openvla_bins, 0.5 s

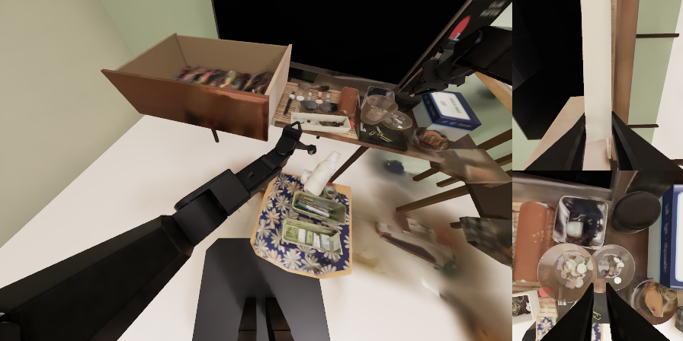R 558 -276 503, 11 12 99, 96 23 -13, 15. L 166 -180 587, 46 -76 45, -1 51 86, 30. Base. Camera 437, 0 -51 -86

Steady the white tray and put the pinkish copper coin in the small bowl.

159 131 128 134 135 134 25 128 128 128 128 128 128 56 128 128 128
